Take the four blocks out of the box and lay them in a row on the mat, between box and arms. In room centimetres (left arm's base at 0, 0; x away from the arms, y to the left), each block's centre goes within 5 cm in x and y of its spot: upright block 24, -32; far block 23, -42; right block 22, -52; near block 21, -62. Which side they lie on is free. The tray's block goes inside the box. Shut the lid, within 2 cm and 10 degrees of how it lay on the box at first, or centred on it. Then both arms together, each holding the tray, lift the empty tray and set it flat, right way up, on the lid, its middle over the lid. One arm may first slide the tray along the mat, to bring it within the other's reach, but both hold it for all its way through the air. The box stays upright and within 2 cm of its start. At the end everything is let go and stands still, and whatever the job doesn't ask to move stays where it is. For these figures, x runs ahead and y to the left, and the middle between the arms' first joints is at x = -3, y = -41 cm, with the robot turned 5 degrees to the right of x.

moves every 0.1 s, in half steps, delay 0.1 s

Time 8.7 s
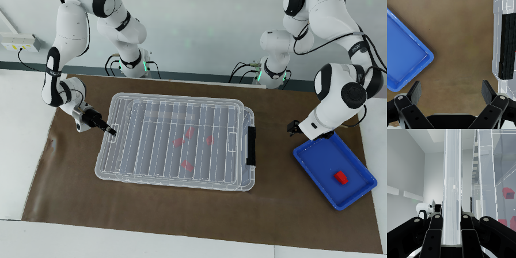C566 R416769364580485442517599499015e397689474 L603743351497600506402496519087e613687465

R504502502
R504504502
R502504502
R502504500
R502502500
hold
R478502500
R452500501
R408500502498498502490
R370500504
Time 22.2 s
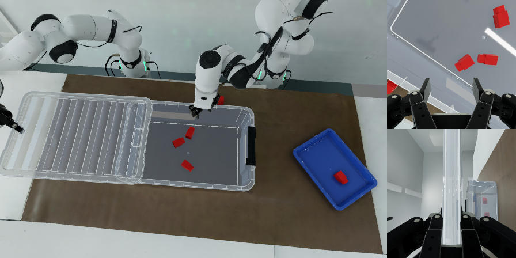C566 R315768367583489446511599497015e350730459 L508767384495600492419492442064e599688471

L405536345507444505500
L429568363506464501500
L449594377506480499500
L468612389506492497500
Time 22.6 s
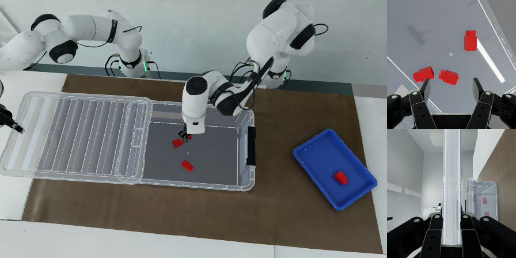C566 R315768367583489446511599497015e350730459 L495774361493599491437489423064e590699448

L477618396504496498500
L481600412
L482580425
L483544454
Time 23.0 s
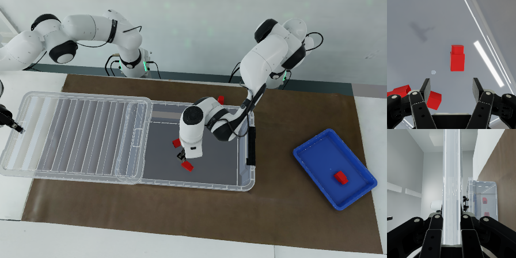C566 R315768367583489446511599497015e350730459 L493792347493600494441491420064e584711435

L487516473
L491496487498506496500
L493490493498506496500
L498492496499506494500
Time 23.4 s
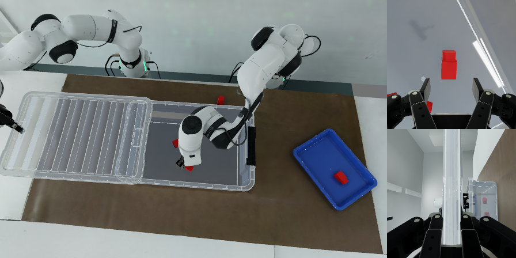C566 R315768367583489446511599497015e350730459 L492796343492599494441490419064e582717431

L502496498499506494500
L502500500499506494500
hold
hold
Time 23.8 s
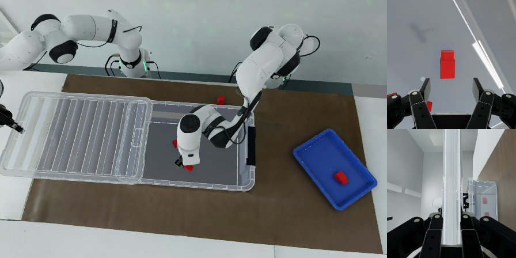C566 R315768367583489446511599497015e350730459 L491795342494600493440490421064e580717432

hold
hold
hold
hold
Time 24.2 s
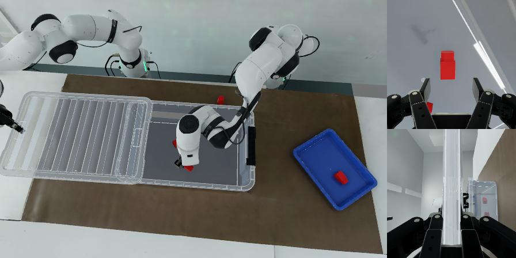C566 R315768367583489446511599497015e350730459 L491796342495600493439491421064e580718432

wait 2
L500520500
L498544498
L498570496
L493588495
L491594495
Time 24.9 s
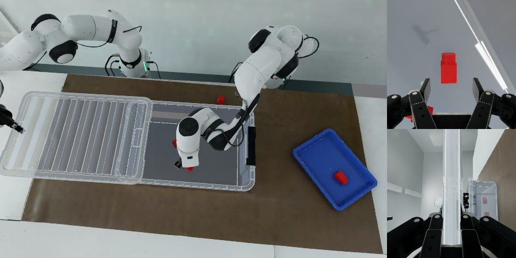C566 R315768367583489446511599497015e350730459 L492801342496600494439493421064e579720430

L492590497
L494576499
L496562500
L498538500498498502460
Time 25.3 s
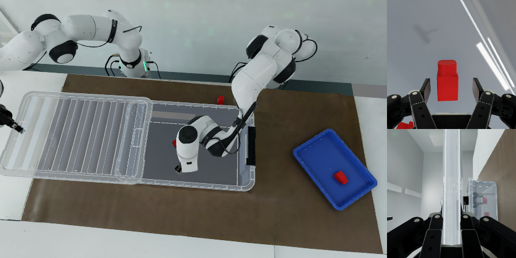C566 R315768367583489446511599497015e350730459 L491814341496600495438493422064e578724428

L500518502498498502460
L500504500496498502460
L498500500496498504460
L498498500496498504467
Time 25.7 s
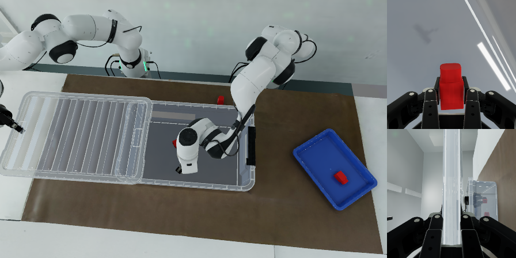C566 R315768367583489446511599497015e350730459 L491818341496600495438493422032e577726427

L500500502496498502468
L502474504498498502468
L505446506498498500468
L505406506
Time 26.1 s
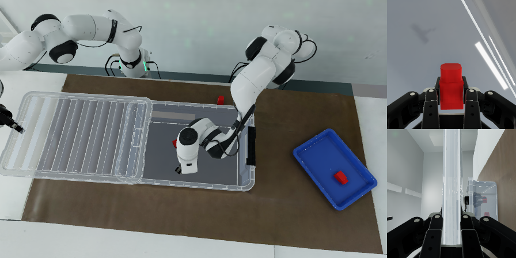C566 R315768367583489446511599497015e350730459 L490817341494600494438491422031e578725428

L507372509
L507376513
L503390514
L498434516508498501490
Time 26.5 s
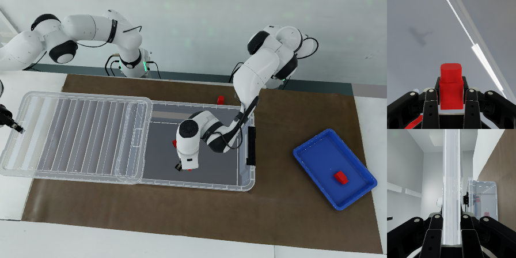C566 R315768367583489446511599497015e350730459 L491801339495599490439489422031e579720430

L493470515508498503490
L491492513508498503490
L491500513508500503490
L491500513508500503490
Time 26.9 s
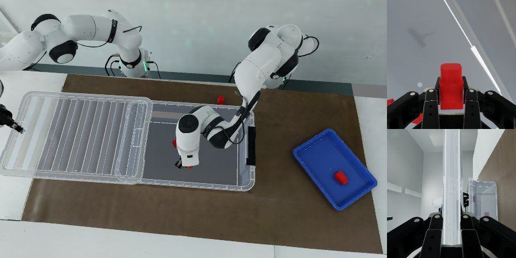C566 R315768367583489446511599497015e350730459 L492795340496599490439489422031e579718432

L491500513508500503490
L493500509508500503490
L494498505
L494498501
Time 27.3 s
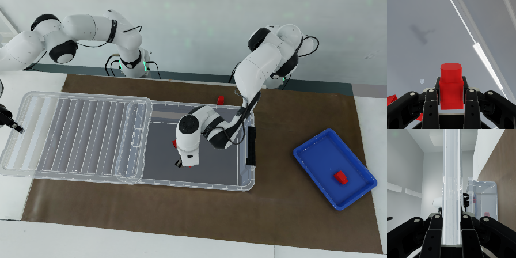C566 R315768367583489446511599497015e350730459 L491795342495600493440491421031e579718432

L496500496
L496502498
hold
hold
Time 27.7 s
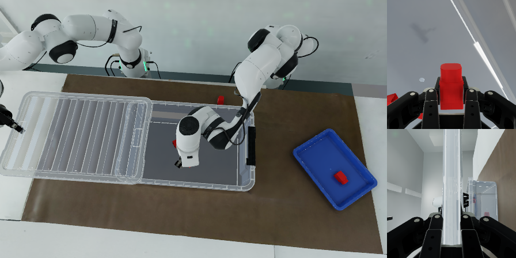C566 R315768367583489446511599497015e350730459 L491795341494600494439492421031e579719431

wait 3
L504472520
L504446540
L510402573
L519366601
